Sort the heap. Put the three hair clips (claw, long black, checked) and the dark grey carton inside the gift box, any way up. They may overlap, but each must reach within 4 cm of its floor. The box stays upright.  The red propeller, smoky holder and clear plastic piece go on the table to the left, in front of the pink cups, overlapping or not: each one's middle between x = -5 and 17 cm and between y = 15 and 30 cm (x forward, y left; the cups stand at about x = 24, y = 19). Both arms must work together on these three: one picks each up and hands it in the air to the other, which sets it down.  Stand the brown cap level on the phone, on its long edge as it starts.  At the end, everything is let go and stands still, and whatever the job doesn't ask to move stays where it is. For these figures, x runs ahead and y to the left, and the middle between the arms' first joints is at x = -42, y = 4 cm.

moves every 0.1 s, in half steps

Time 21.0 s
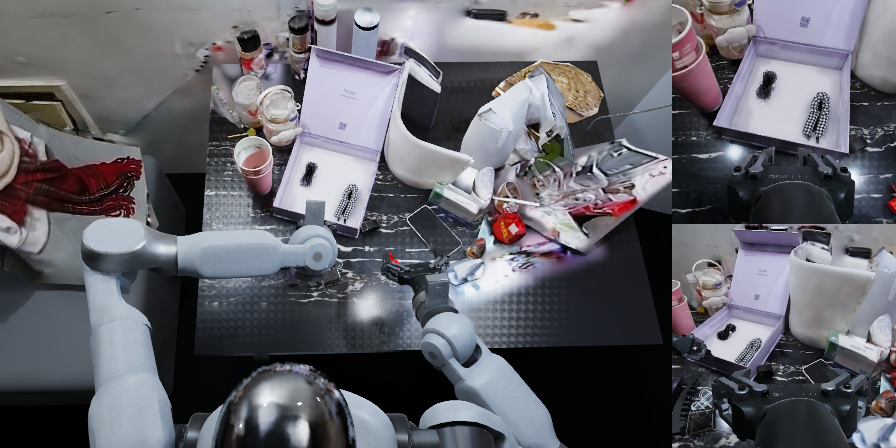C569 R541808352489557582599501513102e608772221 L491831372502585553600501495034e401743322

L461510438496486499500
L461512440498486498500
L461518442498486498500
L465520449498486500500e487490498
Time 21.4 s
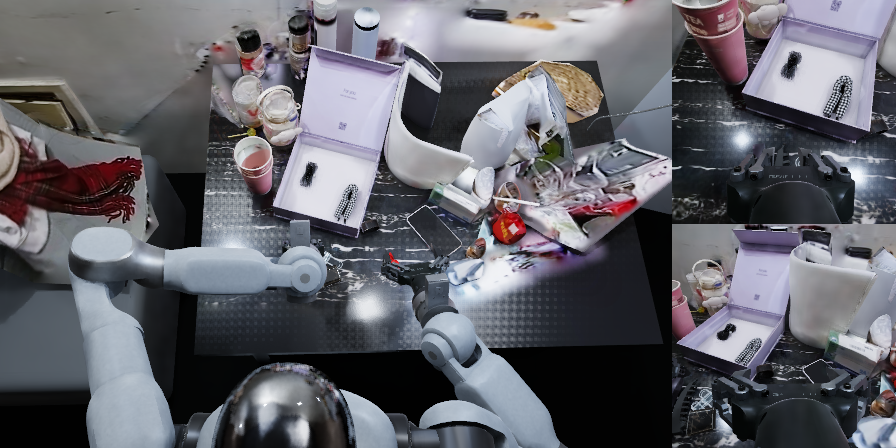C569 R541808352489557582599501513102e608772221 L483833362498586551600500504034e396745319

L472518458498488500500e495482505
L478510469500492500500
L488506478
L487508482498496500500
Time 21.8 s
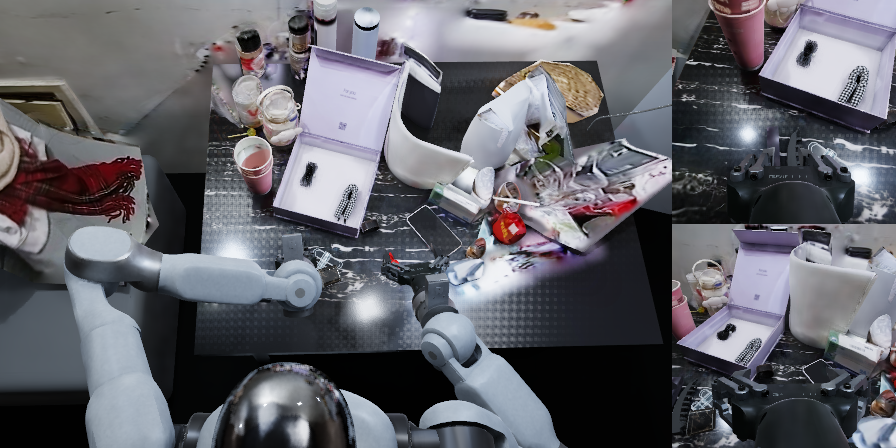C569 R541808352489557582599501513102e608772221 L478836355494586550599500511034e394743319

L487508484e506474509
L487508486500496500500e508468513
L492502491500496500500
L498504486
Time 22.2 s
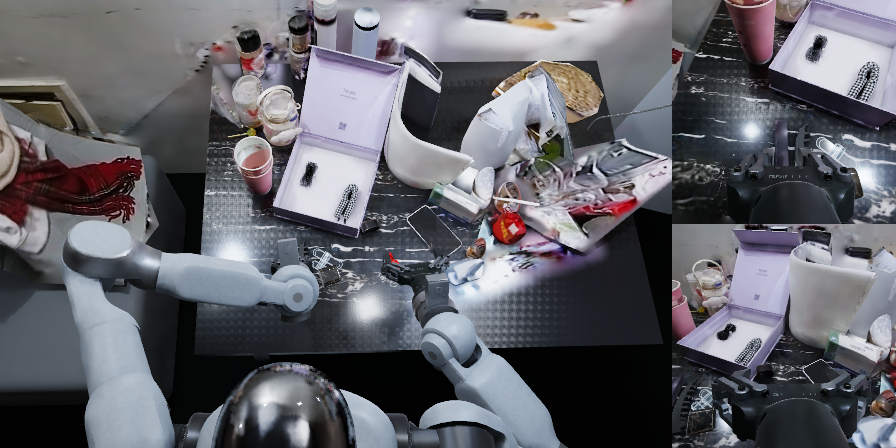C569 R541808352489557582599501513102e608772221 L475837353492586550599501514034e395739320

L494504489500496500500
L492506487e510474512
L494506491e513466516
hold
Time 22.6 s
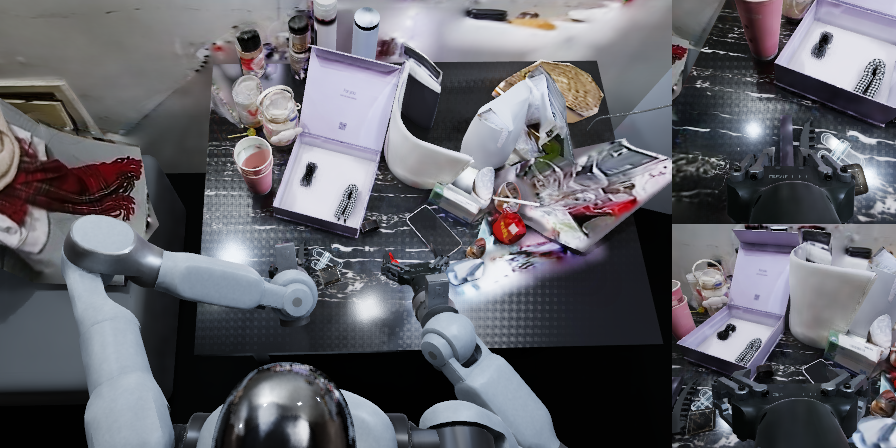C569 R541808352489557582599501513102e608772221 L474839351491586549599501516034e396736321

hold
hold
L504498499
hold
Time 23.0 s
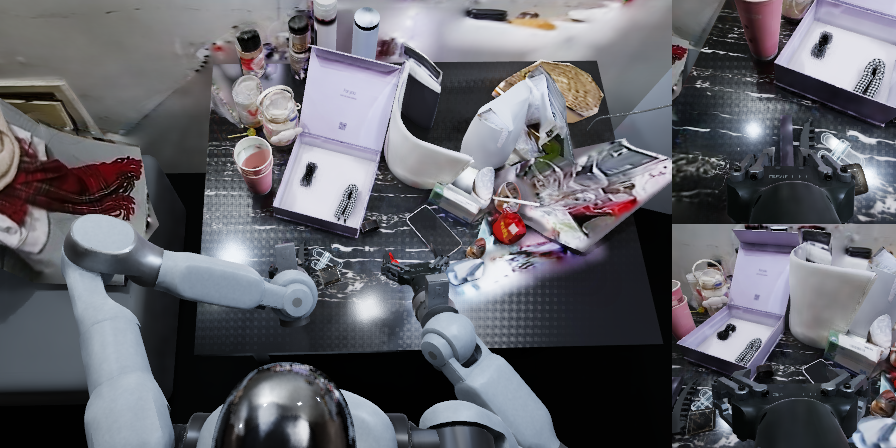C569 R541808352489557582599501513102e608772221 L474838351491586550599501516034e396736322

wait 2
L499520508
L499540516500498498500
L493552516
L494550509
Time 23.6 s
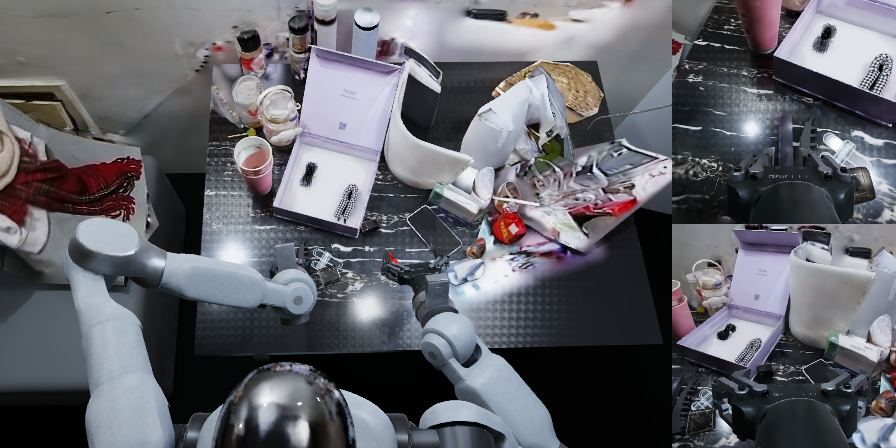C569 R541808352489557582599501513102e608772221 L474844353492587549599500517034e397739321

L496530503500500502467e513506506
L498512502500500502467e509496506
L501500506500500500477
L499500504500498500482
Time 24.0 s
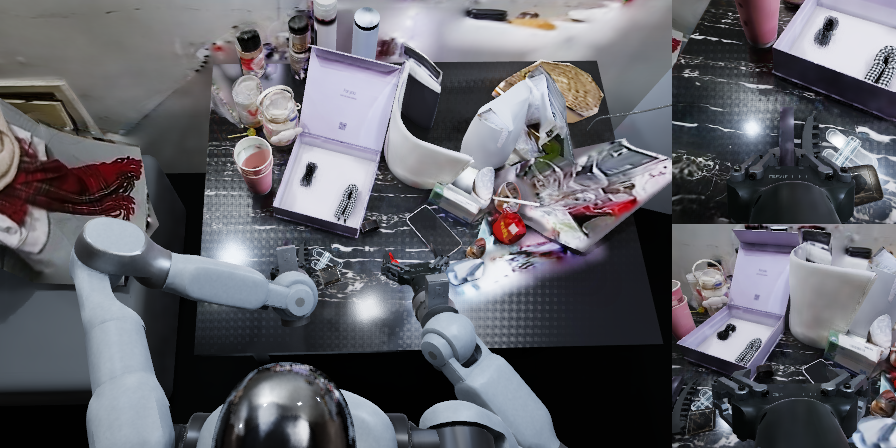C569 R541808352489557582599501513102e608772221 L474848353492587549599500516020e398739322

L498500502500500500482
L496500503500500500482
L498480502
L498462502
L501438504
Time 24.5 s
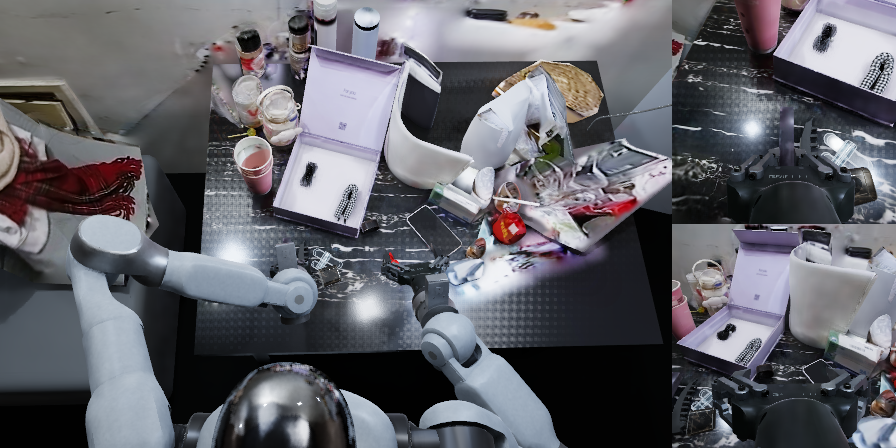C569 R541808352489557582599501513102e608772221 L474843353491587549599500516019e398736322

L500426500
L500432502e495446507
L502446500e499448508
L498470502
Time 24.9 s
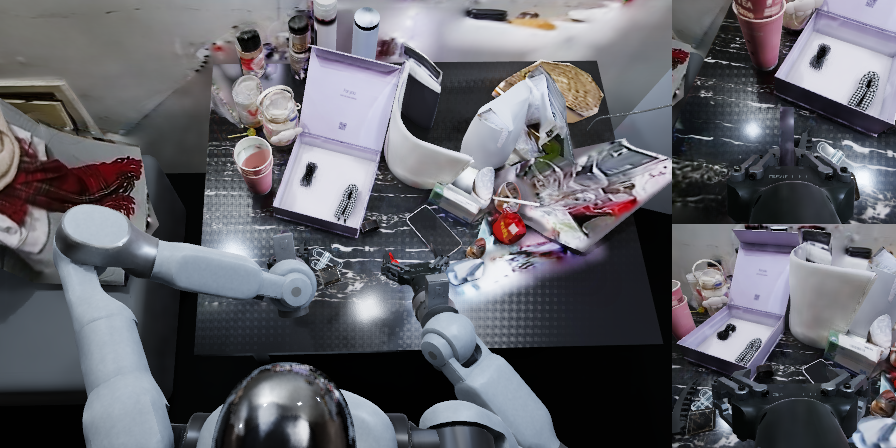C569 R541808352489557582599501513102e608772221 L474831353492587549599500516019e396728323

L500490498
hold
hold
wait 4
L508500525502506500490
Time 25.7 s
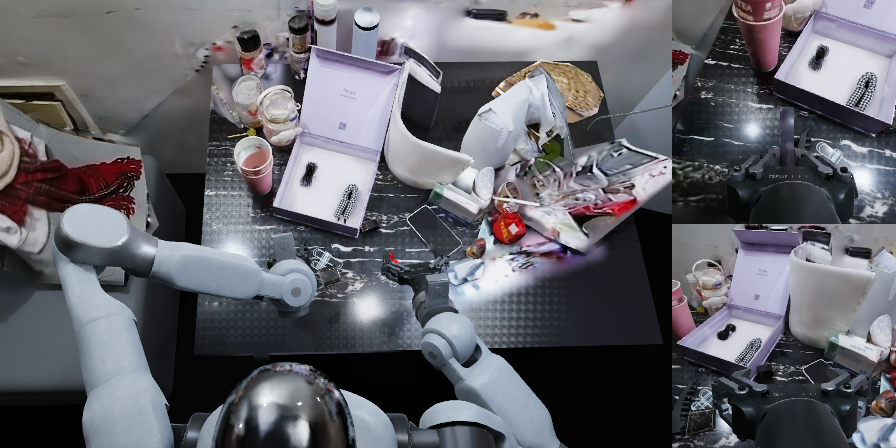C569 R541808352489557582599501513102e608772221 L474831353492587549599500515019e396727323

L517498550502512500490
L521496571502514502490
L522494577504514499490
L524494577504516499490
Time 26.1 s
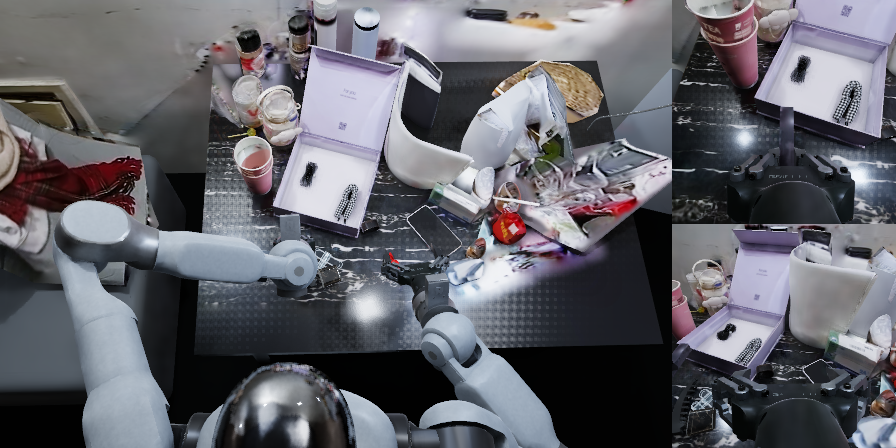C569 R541808352489557582599501513102e608772221 L478831364497586550600500506019e397725324

L511496549502508500490
L513494551504508499490
L523496561502516500490
L524494577504516501490
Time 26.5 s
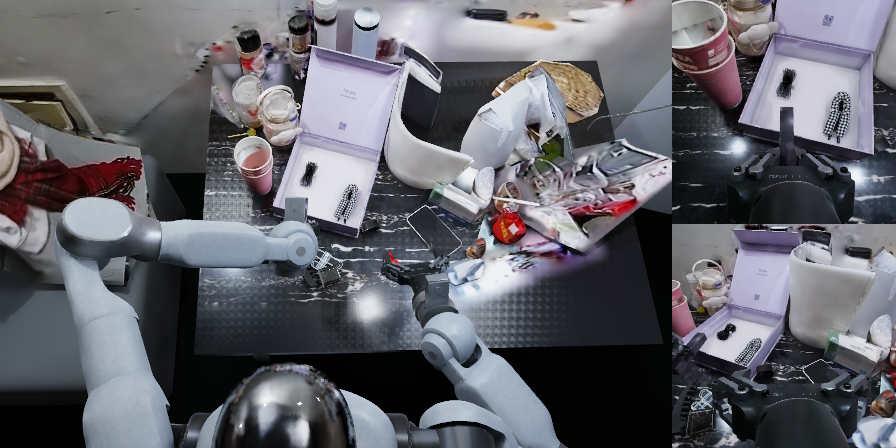C569 R541808352489557582599501513102e608772221 L482830376503586551600500495019e398724324

L511494553504508501490
L513496551502508500490e504508501
L521496561502514500490e507510503
L522494577504516499490
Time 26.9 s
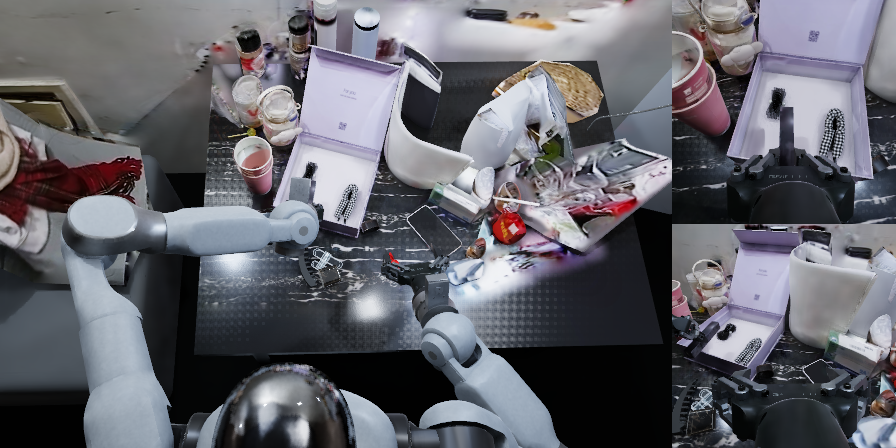C569 R541808352489557582599501513102e608772221 L485830385506585552599500487019e400724325

L513496549502510500490
L509504549502508500490
L521514559504514499490
L516518570504514501490
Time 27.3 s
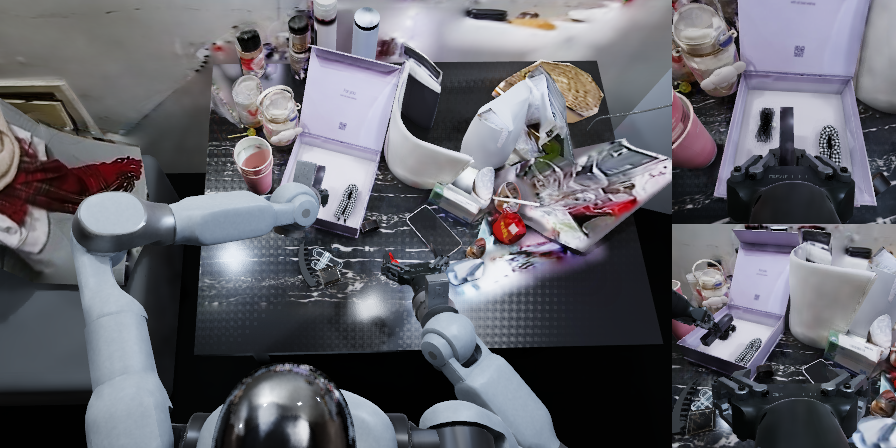C569 R541808352489557582599501513102e608772221 L490831397513584553597500476019e404726326

L506542544502508502490
L498562523e514554498
L496566503e509558494
L500556500
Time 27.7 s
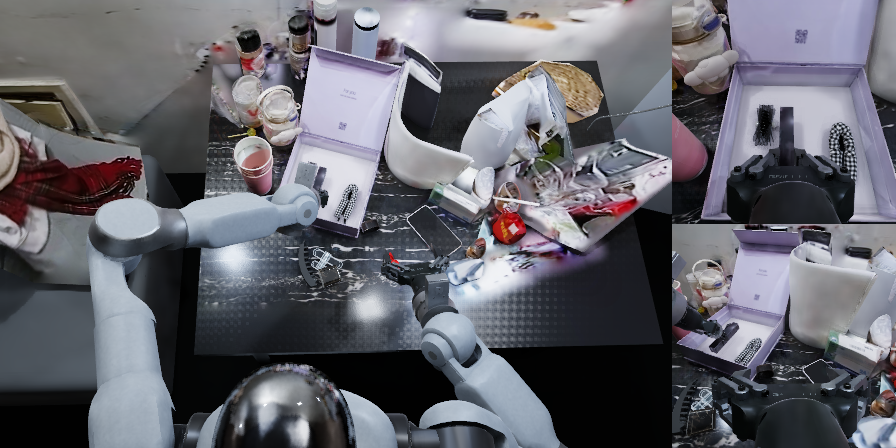C569 R541808352489557582599501513102e608772221 L490841401513584553597501474019e407733326

L503544508
L501530504500498500514
L496514501498498500512
L501498504500500500510
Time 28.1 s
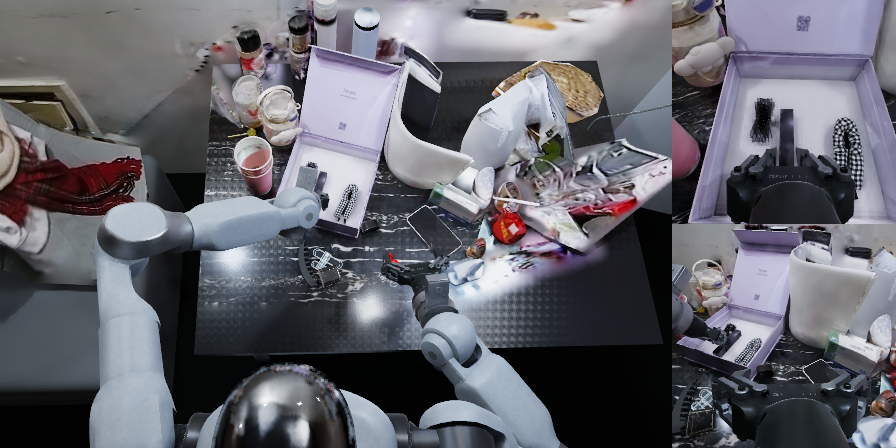C569 R541808352489557582599501513102e608772221 L490847401513584552597501475027e409736326

L501496504
hold
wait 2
L502482498
L499466492
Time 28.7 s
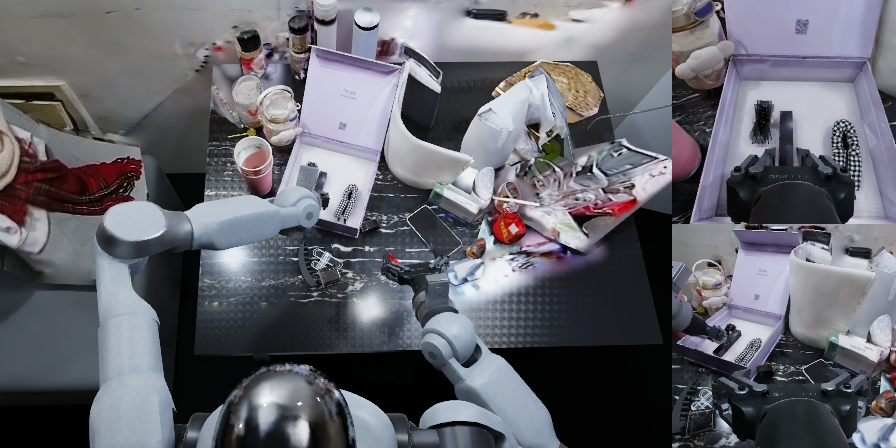C569 R541808352489557582599501513102e608772221 L490845401513584553597501474030e408735326

L498444486e468484493
L497432480e462482491
L503438481
L503450483
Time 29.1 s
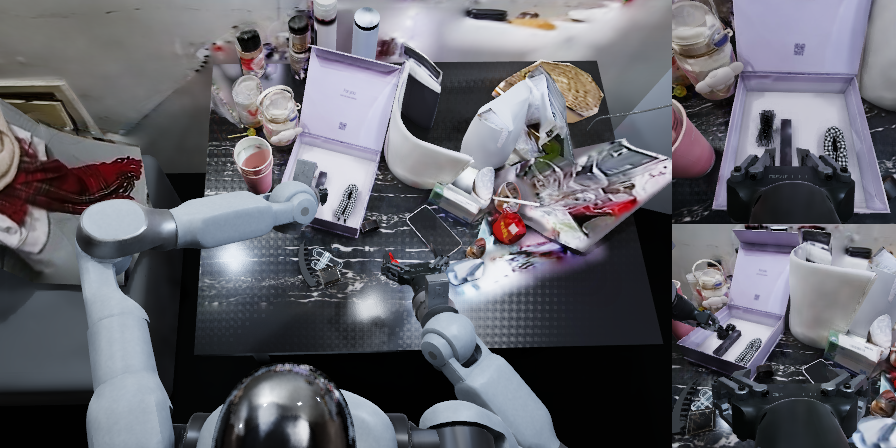C569 R541808352489557582599501513102e608772221 L490833398513584553597501474030e403731325

L500476488
L499492494
hold
hold
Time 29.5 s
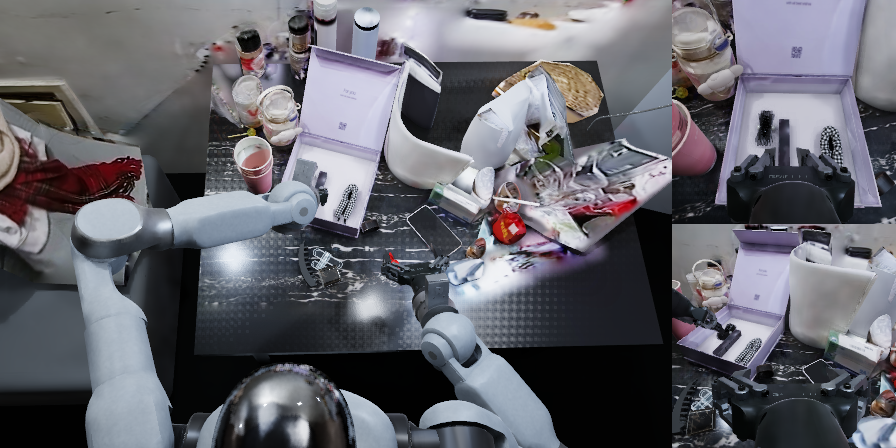C569 R541808352489557582599501513102e608772221 L490831397514584553597501474030e401730325

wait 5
L498500480498492500508
L495498458498484498508
L499500435496480499506
L497500425494476499500
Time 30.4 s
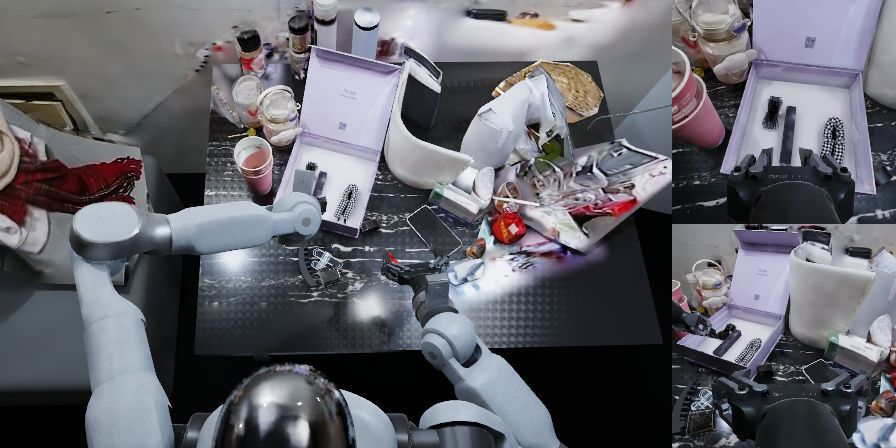C569 R541808352489557582599501513102e608772221 L487831389506585552599501488037e401732324

L503498438496482499500e497526494
L501500439496482499500e499528494
L496502430496476499500
L499502437496480499500
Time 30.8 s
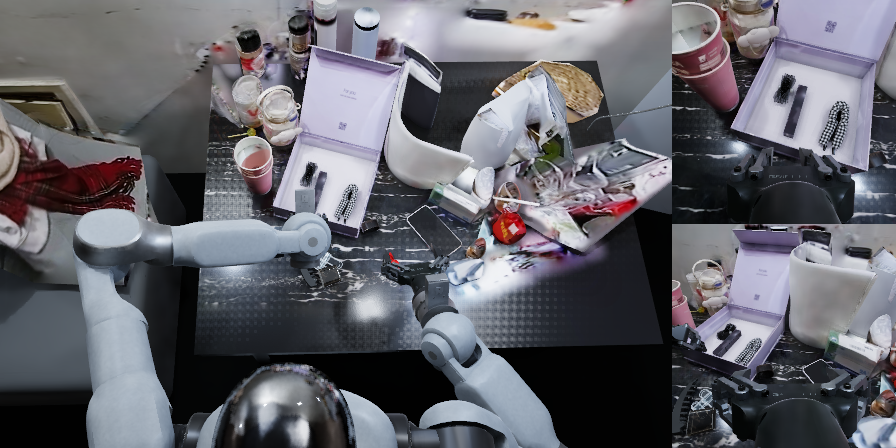C569 R541808352489557582599501513102e608772221 L485831376498587550600500504037e401736323

L503508438496482499500
L498512433494476499500
L501514439494482499500
L503514449496484499500e518492509
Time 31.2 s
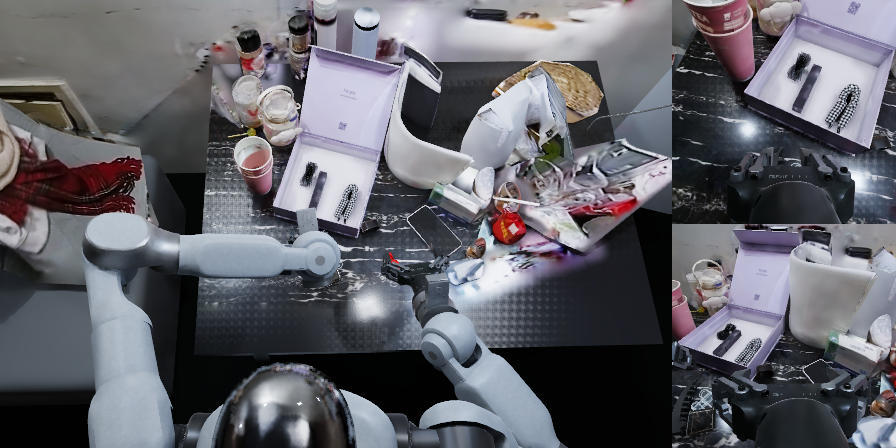C569 R541808352489557582599501513102e608772221 L485833364491588546598500519037e403739324

L498516456498482498500e521482513
L497514460498486500500
L496514466498490500500
L500510476498494500500
